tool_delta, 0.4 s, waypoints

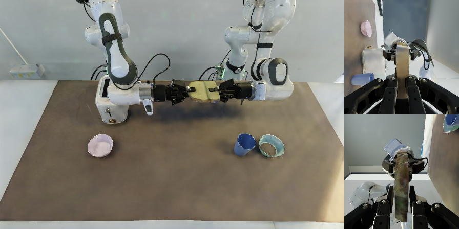R 90 612 549, 100 0 8, 0 100 0, 27. L 172 614 554, -100 -5 -7, 5 -100 0, 13. Camera 891, 1 82 58, 100 -1 0

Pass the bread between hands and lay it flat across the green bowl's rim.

R498501461500500500521 L500501480502503500499
